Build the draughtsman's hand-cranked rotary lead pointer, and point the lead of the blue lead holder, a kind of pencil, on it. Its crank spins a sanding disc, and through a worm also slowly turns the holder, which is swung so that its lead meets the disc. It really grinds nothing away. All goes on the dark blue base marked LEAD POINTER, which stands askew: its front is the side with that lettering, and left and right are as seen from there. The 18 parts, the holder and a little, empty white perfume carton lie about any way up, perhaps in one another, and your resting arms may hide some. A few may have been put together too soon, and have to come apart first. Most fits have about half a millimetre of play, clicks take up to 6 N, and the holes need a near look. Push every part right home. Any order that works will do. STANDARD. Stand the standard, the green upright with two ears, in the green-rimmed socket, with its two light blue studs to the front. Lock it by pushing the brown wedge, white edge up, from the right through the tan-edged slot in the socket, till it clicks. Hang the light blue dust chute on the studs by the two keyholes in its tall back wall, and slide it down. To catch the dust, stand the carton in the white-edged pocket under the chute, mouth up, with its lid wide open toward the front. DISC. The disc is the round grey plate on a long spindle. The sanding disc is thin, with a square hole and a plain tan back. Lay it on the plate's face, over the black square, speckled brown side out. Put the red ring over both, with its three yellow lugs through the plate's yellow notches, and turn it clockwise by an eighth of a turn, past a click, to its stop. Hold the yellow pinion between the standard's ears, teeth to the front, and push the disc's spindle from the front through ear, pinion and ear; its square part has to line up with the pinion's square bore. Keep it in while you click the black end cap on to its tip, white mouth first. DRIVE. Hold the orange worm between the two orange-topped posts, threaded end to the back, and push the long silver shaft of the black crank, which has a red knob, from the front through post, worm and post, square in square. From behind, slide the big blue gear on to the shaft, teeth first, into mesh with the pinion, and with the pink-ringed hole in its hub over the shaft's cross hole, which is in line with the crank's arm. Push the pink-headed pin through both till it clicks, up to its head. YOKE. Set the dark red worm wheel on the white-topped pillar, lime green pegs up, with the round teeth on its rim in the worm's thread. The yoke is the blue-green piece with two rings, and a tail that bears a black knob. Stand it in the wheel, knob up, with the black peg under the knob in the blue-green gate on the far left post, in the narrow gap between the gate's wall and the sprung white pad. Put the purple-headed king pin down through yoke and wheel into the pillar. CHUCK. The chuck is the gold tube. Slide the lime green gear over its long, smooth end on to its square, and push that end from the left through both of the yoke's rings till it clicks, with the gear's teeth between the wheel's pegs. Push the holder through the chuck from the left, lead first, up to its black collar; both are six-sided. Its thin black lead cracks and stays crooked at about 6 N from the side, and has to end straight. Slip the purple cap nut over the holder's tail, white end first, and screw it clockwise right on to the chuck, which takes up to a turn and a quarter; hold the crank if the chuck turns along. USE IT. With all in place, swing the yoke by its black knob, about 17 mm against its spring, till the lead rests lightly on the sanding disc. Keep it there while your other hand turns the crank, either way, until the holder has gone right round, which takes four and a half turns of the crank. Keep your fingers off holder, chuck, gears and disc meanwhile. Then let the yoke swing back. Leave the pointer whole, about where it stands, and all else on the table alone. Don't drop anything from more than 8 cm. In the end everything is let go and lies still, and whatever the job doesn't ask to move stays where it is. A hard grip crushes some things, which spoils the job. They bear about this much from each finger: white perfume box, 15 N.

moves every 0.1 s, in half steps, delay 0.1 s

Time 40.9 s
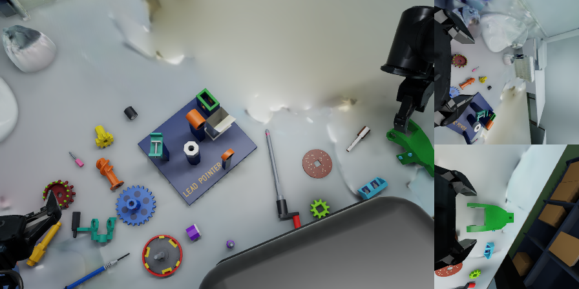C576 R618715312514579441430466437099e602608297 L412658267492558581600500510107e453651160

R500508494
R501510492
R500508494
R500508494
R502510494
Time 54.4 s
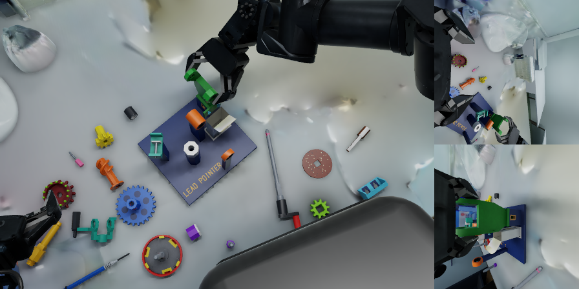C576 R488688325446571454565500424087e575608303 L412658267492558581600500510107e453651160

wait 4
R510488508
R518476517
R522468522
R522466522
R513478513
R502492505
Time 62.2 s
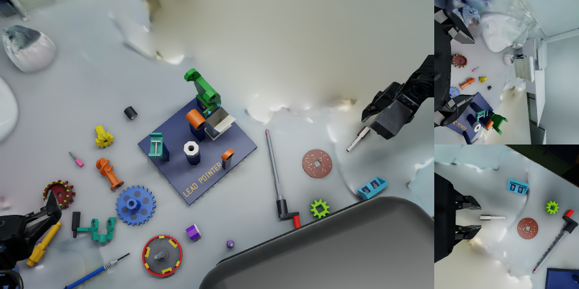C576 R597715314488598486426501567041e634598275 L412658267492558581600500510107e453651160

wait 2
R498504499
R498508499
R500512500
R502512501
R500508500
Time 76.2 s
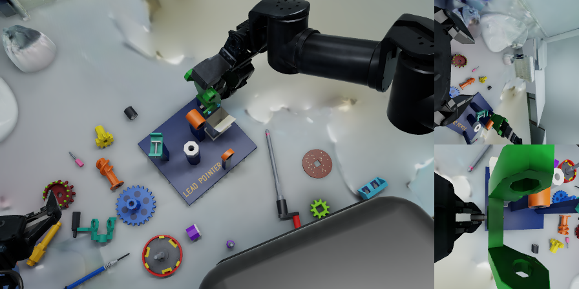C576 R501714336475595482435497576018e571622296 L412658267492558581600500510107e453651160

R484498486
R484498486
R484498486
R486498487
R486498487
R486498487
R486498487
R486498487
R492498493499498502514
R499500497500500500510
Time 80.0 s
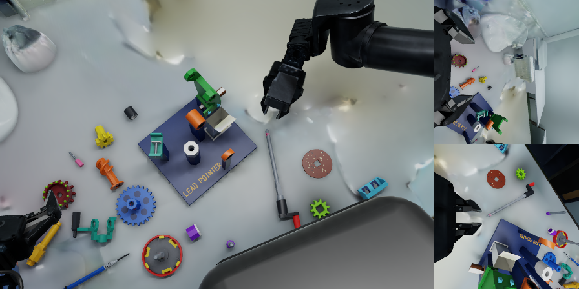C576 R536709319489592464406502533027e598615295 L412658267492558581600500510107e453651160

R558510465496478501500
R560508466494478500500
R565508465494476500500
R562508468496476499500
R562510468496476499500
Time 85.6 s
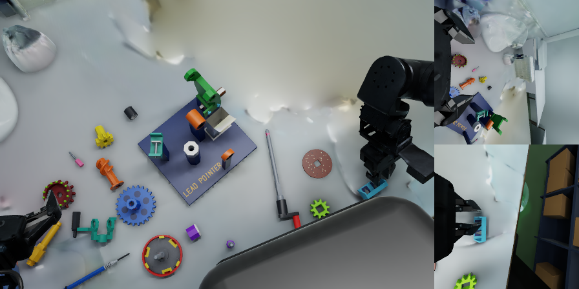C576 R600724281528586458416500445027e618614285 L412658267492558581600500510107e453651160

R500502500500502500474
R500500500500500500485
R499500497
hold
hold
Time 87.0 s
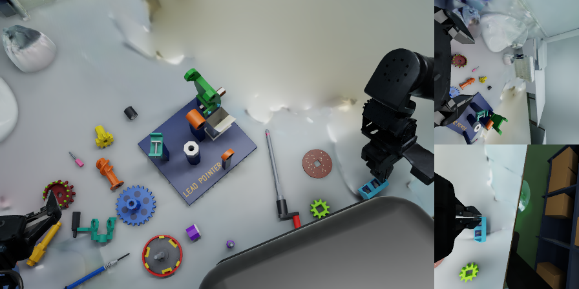C576 R594714283523591465417500445003e624607283 L412658267492558581600500510107e453651160

R423436535530498523498
R421442534532498524498
R421446532530496523498
R428454531528496522498
R435462531527496520498
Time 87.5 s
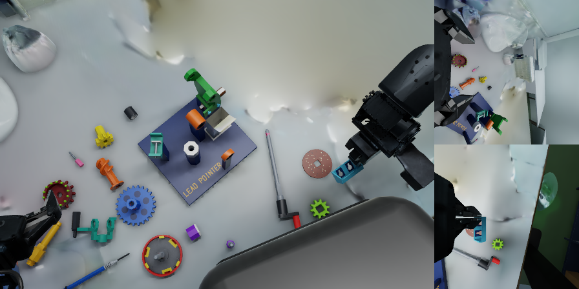C576 R576702290506599489418498443003e631599278 L412658267492558581600500510107e453651160

R453472520518498515498
R451474521518498515498
R440472526524498517498
R449478519518498515498
R450480517518498515498
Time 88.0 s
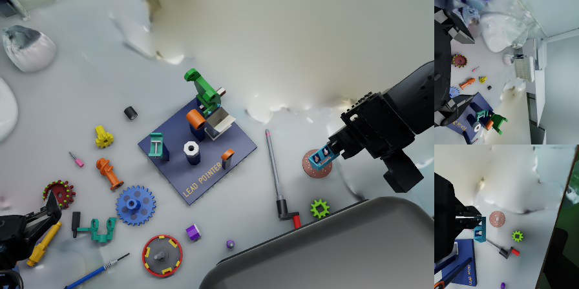C576 R562695296491599508419498441003e633597276 L412658267492558581600500510107e453651160

R442478522524498517498
R453482514518496515498
R451486515518496515498
R437482523523498518498
R449486512516498514498
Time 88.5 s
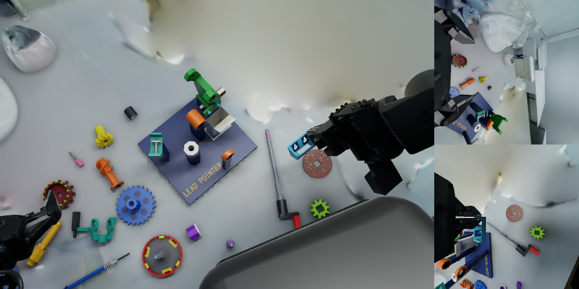C576 R549690302478594527420498440003e633598276 L412658267492558581600500510107e453651160

R450490510514496513498
R439490519522496516498
R450492510516496514498e489530501
R451496509516498514498e487534500
R439496519521498518498
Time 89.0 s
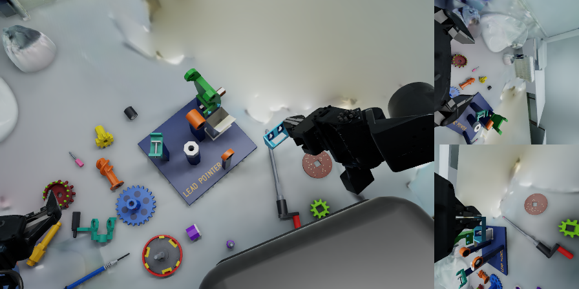C576 R535686306465584542422499438003e630604278 L412658267492558581600500510107e453651160

R451500509514498513498
R452504511517498512498
R440504520524498517498
R453508509514496513498
R453512509513496511498
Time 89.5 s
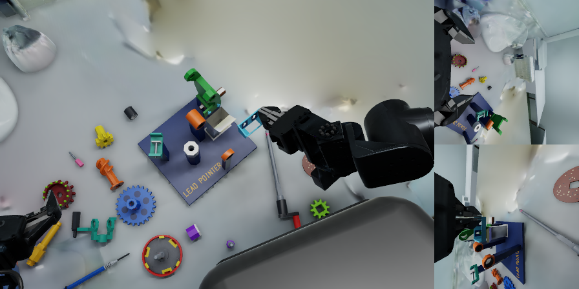C576 R522686311454569556423499437003e625612279 L412658267492558581600500510107e453651160

R447506520519498513498
R449508512516498514498
R463516511511498510498
R473522510506500506498
R478520509505500504498
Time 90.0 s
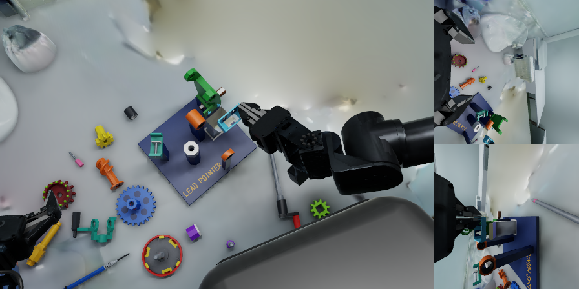C576 R511688316446555564424500435003e618621280 L412658267492558581600500510107e453651160

R481516506506498502498
R485512506
R488508504501500503498
R490506505503500503498
R490506505
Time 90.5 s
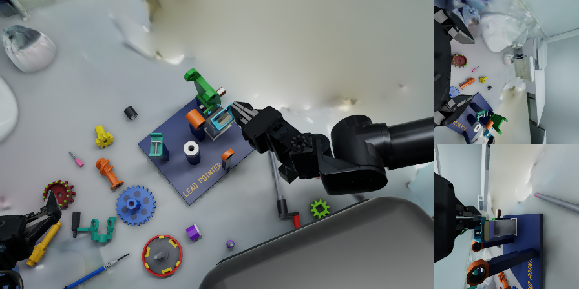C576 R507691317445552565424501435003e615624280 L412658267492558581600500510107e453651160

R490508503502498501498
R488506504503498503498
R492504504
R496504501
hold
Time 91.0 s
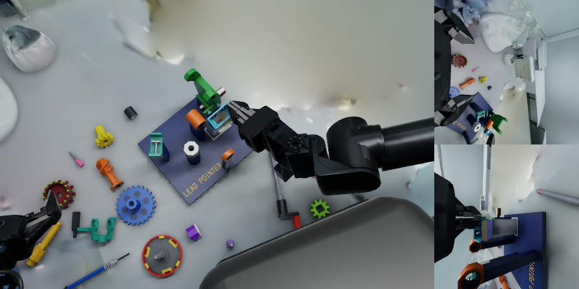C576 R506692318444550566424501435003e613626280 L412658267492558581600500510107e453651160

hold
hold
R495500502
R492500506
R491500508502500501498
R493498508
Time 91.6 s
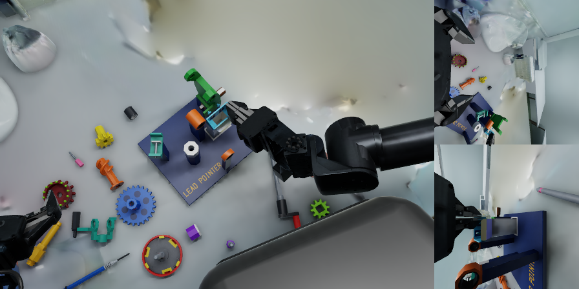C576 R505693318444550566424500435003e612627280 L412658267492558581600500510107e453651160

R495496509
R497496508
R498496506
R499496504
R499496504
R499496504
hold
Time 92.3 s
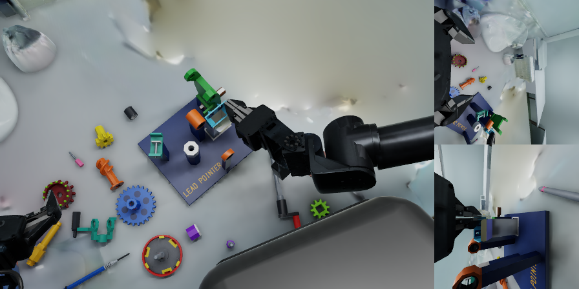C576 R504692319444549566424501435003e612627280 L412658267492558581600500510107e453651160

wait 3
R500498500
R497496501
R499498502502500501498
R501500503
R502504501
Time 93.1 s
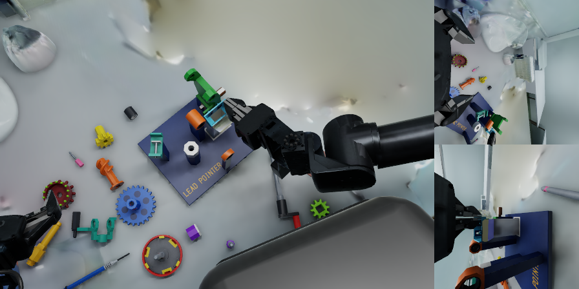C576 R504692320443549566424501435003e612627280 L412658267492558581600500510107e453651160

R502504501
R499504497
R499504497501500503498
R499502497
R499500496
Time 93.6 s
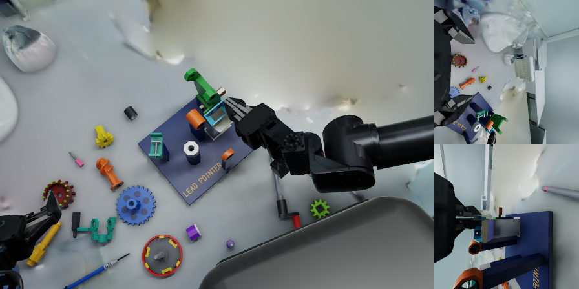C576 R504692320443548567424501435003e612627280 L412658267492558581600500510107e453651160

R499498497
hold
R502502501502500501498
hold
hold
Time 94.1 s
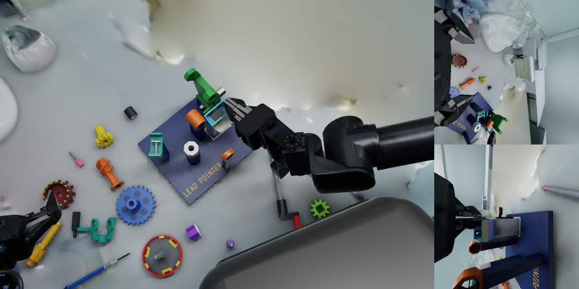C576 R504692320443547567424501435003e612627280 L412658267492558581600500510107e453651160

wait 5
R498498499
R497496501
R499498502
hold
R499500504
R499502502
hold
R497500501
R497500501
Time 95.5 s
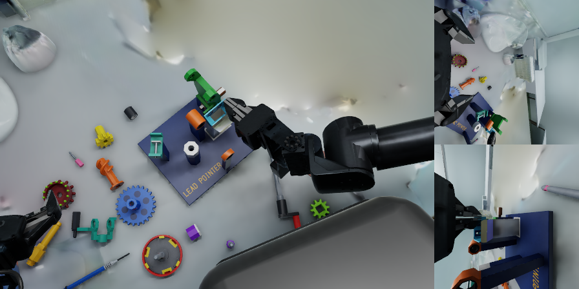C576 R504692320443547567424501435003e611627280 L412658267492558581600500510107e453651160

R498498499
hold
R499496502
R499498502
R499500502
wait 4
R499498504501500503498
R498498506502502505498
R499500504
R497500501
R499498504
R499498504
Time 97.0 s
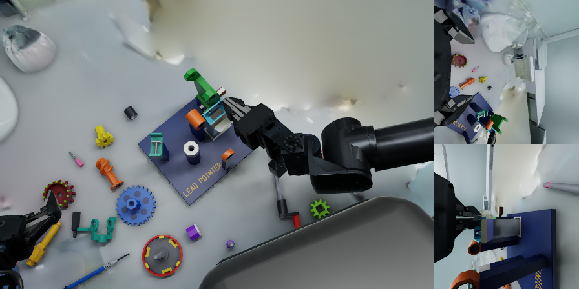C576 R503692321442545568424500435003e611628279 L412658267492558581600500510107e453651160

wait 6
R501502503506500502498
R504506501509500505498
R504508501507500504498
R502508501
R500508500
R500508500
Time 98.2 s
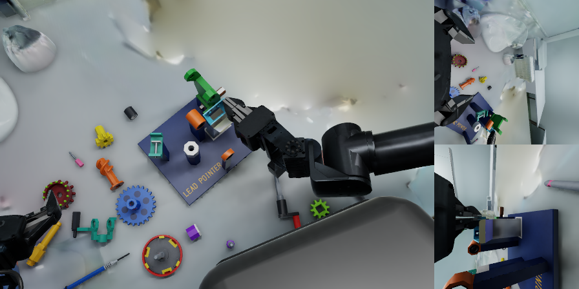C576 R503692321441540570424501435003e611630278 L412658267492558581600500510107e453651160

R498508499
R500510500
R502514501
R502514501
R502514501
R502514501
R501514498
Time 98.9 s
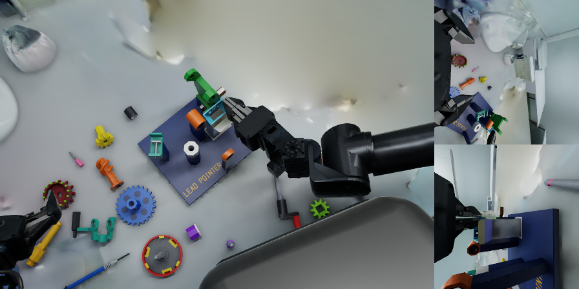C576 R503693321441540570424501435003e610630278 L412658267492558581600500510107e453651160

R503510499
hold
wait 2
R500500500500500500514
R500500500500500500509
R500500500500500500505
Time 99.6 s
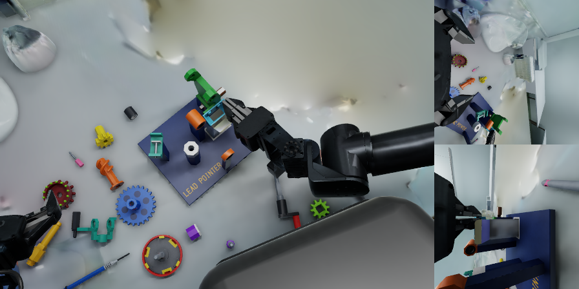C576 R503694321441541570424501435008e610630278 L412658267492558581600500510107e453651160

hold
R507494492
R514488484
R517488481
R510492489
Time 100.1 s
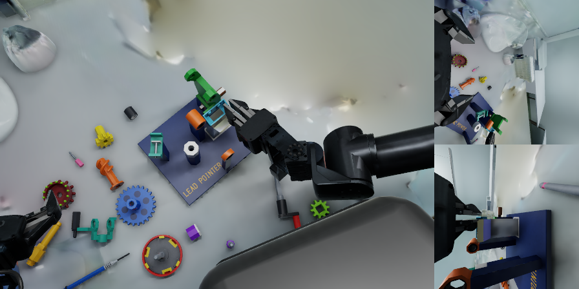C576 R505693319441541570424501435011e612630277 L412658267492558581600500510107e453651160

R507494492
R507492492
R507492492
R507492492
R507494492
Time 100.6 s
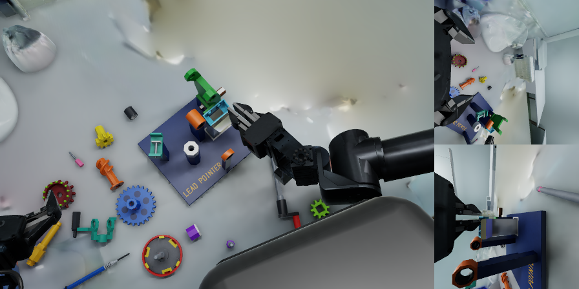C576 R507692316441541570424501435011e614628277 L412658267492558581600500510107e453651160

R507494492
R506494494
R505494498
R503496499
hold
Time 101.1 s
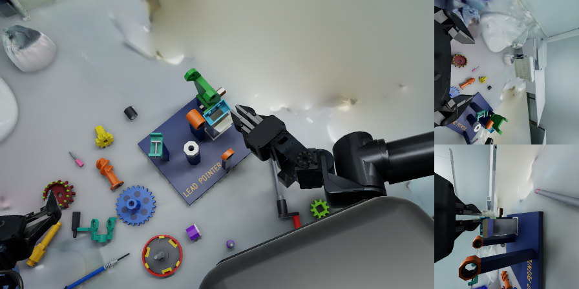C576 R508691315441541570424501435011e615628276 L412658267492558581600500510107e453651160

hold
hold
L504512508494496498461
L506524515487492495461
L512538532484492492469
L515548543484490492488
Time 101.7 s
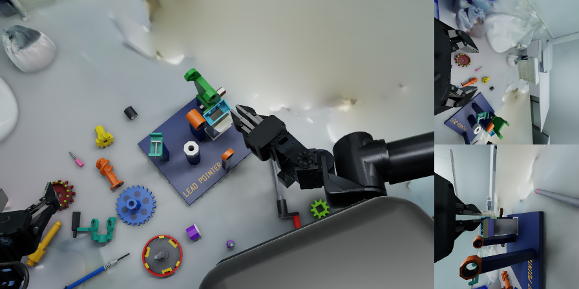C576 R508691315441541570424501435011e615627276 L413664269489565575599498516070e451652166

L520554547484490492500
L522554548484490492500
L520556547482490492500
L521558543478490490500e423482539
L505530523483492494500e421478522
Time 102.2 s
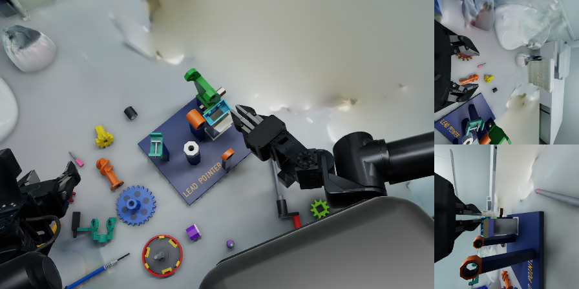C576 R508691315441541570424501435011e615627276 L418677279488574566597495523068e449655179

L496534524480488495500e434482539
L499550534479484493500e461492559
L506560544480486491500e487500574
L509536530489494494500
L513532530489494494500
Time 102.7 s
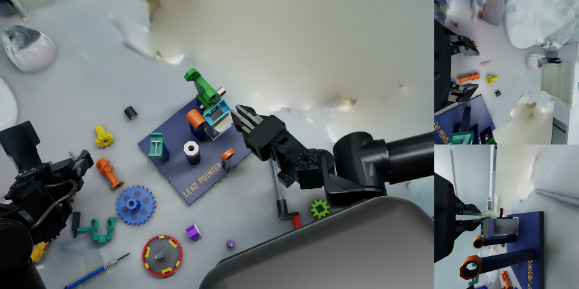C576 R508691315441541570424501435011e615627276 L419688286486583553594495533068e441653190

L514548534485490495500e506500557
L523558544484490490500e506496563
L514534528489496494500
L514534528489494494500
L512544534485490495500
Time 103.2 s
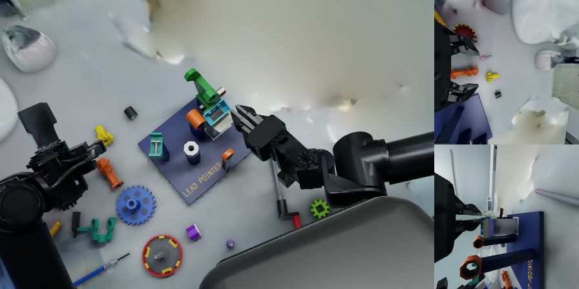C576 R508691315441541570424501435011e615627276 L422699293486590542591495541068e442653201

L521548537485492493500e491486550
L514532532489494494500e476484532
L501530517488494498500
L504526518491494497500
L509522518491494495500
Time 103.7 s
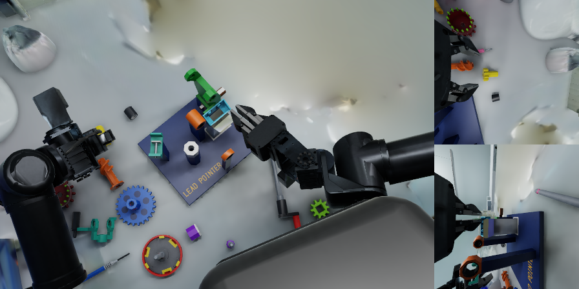C576 R508691315441541570424501435011e615627276 L424710300488595530587496548068e441650212

L507516515493496496500e484486522
L504512512494496498500e474484514
L496512505493498502500
L501510504
L500508506496498499500
